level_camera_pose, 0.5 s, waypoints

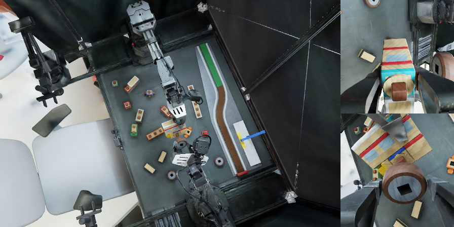R 54 1048 80, -28 63 72, 89 45 -6, 51. L 46 1070 166, 25 77 -59, 27 -64 -72, 31. Camera 1349, 1 98 20, 100 -1 0
R514762270472563572589545494051 L512768292525577441527436428031

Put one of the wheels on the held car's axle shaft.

R513763271473564572590542496010 L512768292525577441527436428000
